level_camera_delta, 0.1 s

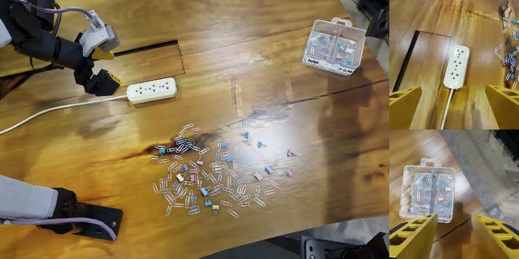R 437 433 410, 15 89 44, 94 1 -33, 49. L -232 432 343, 55 80 22, 41 -3 -91, 94. Camera 563, -6 92 38, 100 7 0

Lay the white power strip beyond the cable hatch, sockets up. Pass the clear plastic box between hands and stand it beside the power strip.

R502522520502505499501 L521517509504518493500
